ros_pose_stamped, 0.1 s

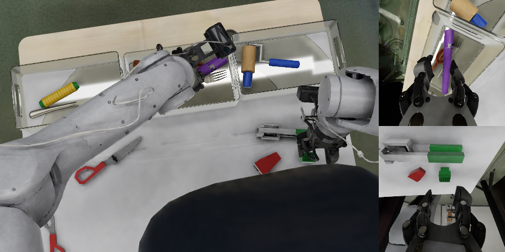R 244 -260 82, -31 9 -95, -19 -98 -3, 54. L 483 -27 94, 34 -30 -89, -89 -40 -21, 39. Camera 187 34 1117, 16 -2 -99, -15 -99 0
right_pose: {position: {x: 0.2438, y: -0.2603, z: 0.0824}, orientation: {x: -0.982, y: 0.090, z: 0.160, w: 0.031}}
right_gripper: {position: 0.0539}
left_pose: {position: {x: 0.4831, y: -0.0270, z: 0.0936}, orientation: {x: 0.804, y: -0.545, z: 0.234, w: 0.029}}
left_gripper: {position: 0.0394}

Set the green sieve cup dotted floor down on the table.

right_pose: {position: {x: 0.2439, y: -0.2622, z: 0.0803}, orientation: {x: -0.984, y: 0.088, z: 0.156, w: 0.021}}
left_pose: {position: {x: 0.4834, y: -0.0270, z: 0.1009}, orientation: {x: 0.804, y: -0.545, z: 0.235, w: 0.029}}
left_gripper: {position: 0.0400}
